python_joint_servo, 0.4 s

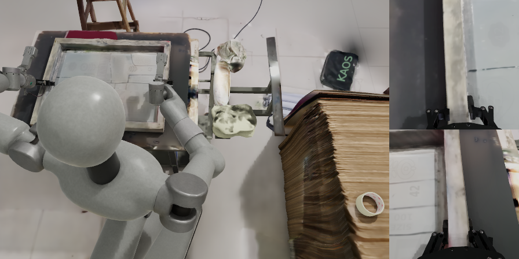R joints 44 0 -64 -66 70 33 -47, 553 112 37, 66 22 -71, 32 -95 0, 28. L joints 18 101 32 -84 -112 15 0, 337 620 42, 45 15 -88, 31 -95 -1, 28. Camera -110 -293 1227, 37 14 -92, 36 -93 0
right.servo_j([0.765, -0.006, -1.119, -1.160, 1.225, 0.582, -0.821])
right.gripper.move(0.028)
left.servo_j([0.305, 1.760, 0.555, -1.465, -1.953, 0.259, -0.003])
left.gripper.move(0.028)

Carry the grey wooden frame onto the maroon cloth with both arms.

right.servo_j([0.762, -0.015, -1.126, -1.138, 1.213, 0.565, -0.803])
right.gripper.move(0.000)
left.servo_j([0.315, 1.726, 0.524, -1.449, -1.924, 0.273, 0.002])
left.gripper.move(0.000)
